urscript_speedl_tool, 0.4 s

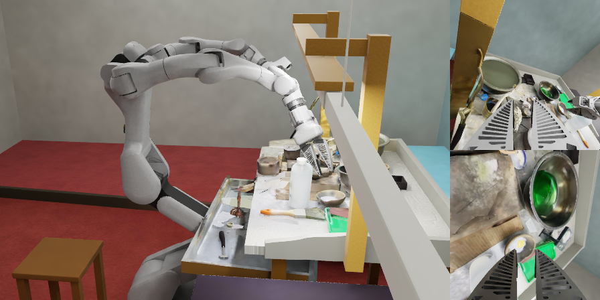R 353 624 1506, 38 79 -49, 76 -56 -32, 35. L 334 484 1975, 64 48 -61, -34 -53 -78, 35. Camera 938, 0 34 94, 100 0 0

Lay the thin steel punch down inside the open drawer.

speedl(in_tool([0.012, -0.007, -0.025, 0.00, 0.00, 0.00]), a=5) # right
rq_move(178) # right
speedl(in_tool([0.000, 0.000, 0.000, 0.00, 0.00, 0.00]), a=5) # left
rq_move(178) # left
